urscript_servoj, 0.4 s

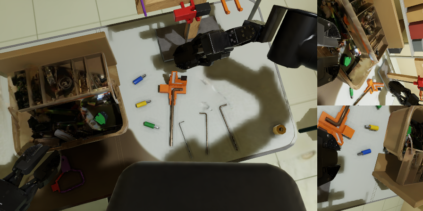R joints -62 -62 81 -105 -24 7 38, 451 -109 76, 17 69 -71, 95 9 31, 0. L joints -64 127 -118 -139 47 -18 -12, 245 295 148, 67 -53 -52, -62 -78 0, 18. Camera 156 24 780, 23 -5 -97, -23 -97 0
servoj([-1.0753, -1.0794, 1.4217, -1.8269, -0.4182, 0.1212, 0.6625]) # right
rq_move(255) # right
servoj([-1.1129, 2.2160, -2.0642, -2.4249, 0.8222, -0.3145, -0.2044]) # left
rq_move(200) # left

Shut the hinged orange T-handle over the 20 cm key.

servoj([-1.0249, -1.0319, 1.4544, -1.7420, -0.3353, 0.0285, 0.6014]) # right
rq_move(199) # left
